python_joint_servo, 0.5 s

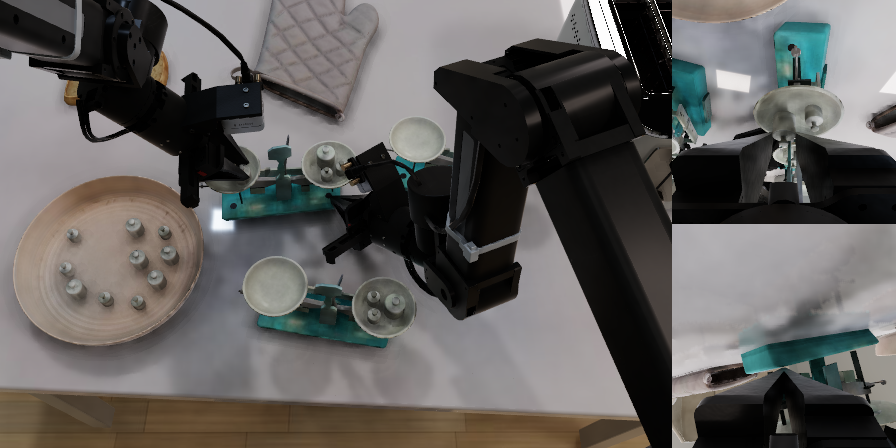R joints 21 160 55 78 -21 1, 398 -18 30, 62 64 -45, -61 76 22, 0. L joints -9 130 78 -28 36 76, 398 98 118, 1 -56 -83, 100 6 -2, 19. Camera 3 4 711, 47 -3 -88, -4 -100 1
right.servo_j([0.368, 2.785, 0.957, 1.355, -0.369, 0.010])
right.gripper.move(0.000)
left.servo_j([-0.157, 2.270, 1.369, -0.485, 0.631, 1.332])
left.gripper.move(0.019)

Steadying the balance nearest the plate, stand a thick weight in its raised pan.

right.servo_j([0.368, 2.793, 0.952, 1.310, -0.357, 0.011])
left.servo_j([-0.154, 2.270, 1.369, -0.484, 0.639, 1.334])
left.gripper.move(0.032)
